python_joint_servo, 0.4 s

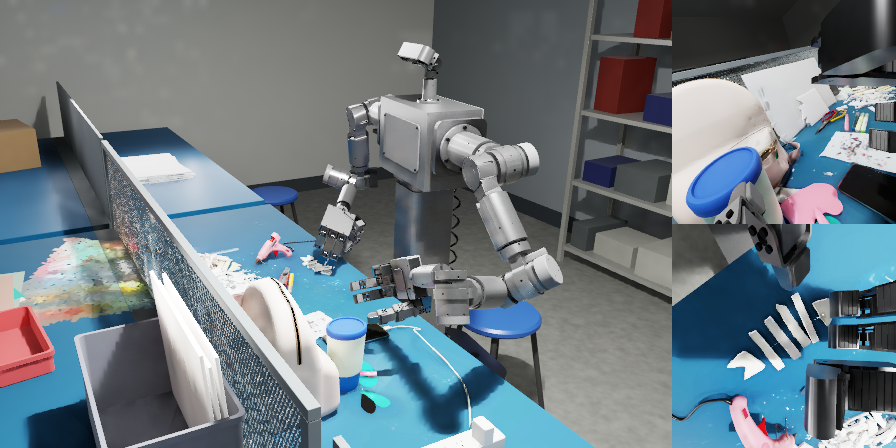R joints -102 69 -158 131 157 40 -4, 257 -118 45, 5 -23 -97, -88 -47 6, 31, tips -60 -70 134, -65 -108 131, -42 -126 130, -5 -90 65. L joints -83 -47 -129 90 -112 -124 -11, 374 426 168, 94 2 -34, 2 -100 1, 129, tips -62 47 147, -95 192 126, -73 218 119, -11 105 32. Camera 904 1675 855, -32 -88 -34, -94 34 0
right.servo_j([-1.786, 1.203, -2.751, 2.281, 2.742, 0.696, -0.077])
right.gripper.move(0.031)
right.move_thumb(-0.060, -0.070, 0.134)
right.move_index(-0.065, -0.108, 0.131)
right.move_middle(-0.042, -0.126, 0.130)
right.move_ring(-0.005, -0.090, 0.065)
left.servo_j([-1.440, -0.823, -2.244, 1.579, -1.959, -2.164, -0.199])
left.gripper.move(0.129)
left.move_thumb(-0.062, 0.047, 0.147)
left.move_index(-0.095, 0.192, 0.126)
left.move_middle(-0.073, 0.218, 0.119)
left.move_ring(-0.011, 0.105, 0.032)

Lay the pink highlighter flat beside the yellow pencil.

right.servo_j([-1.728, 1.274, -2.795, 2.303, 2.750, 0.813, -0.095])
right.gripper.move(0.034)
left.move_middle(-0.074, 0.219, 0.119)
